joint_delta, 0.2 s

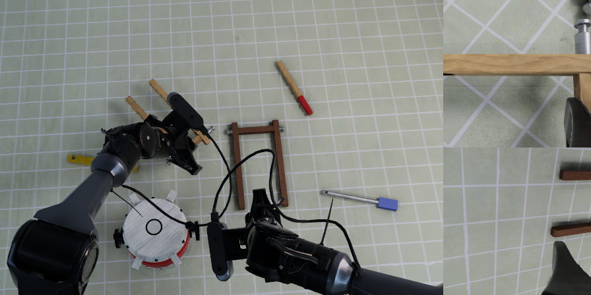R joints 64 90 -71 -23 66 -23, 215 -37 148, 36 -5 -93, 93 10 35, 20. L joints -19 113 -74 -29 32 54, 416 89 44, 30 -39 -87, -78 -62 0, 12. Camera -5 42 1074, 37 -2 -93, -4 -100 0

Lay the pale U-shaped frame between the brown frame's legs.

R500500500500500500499 L500492501502501499488
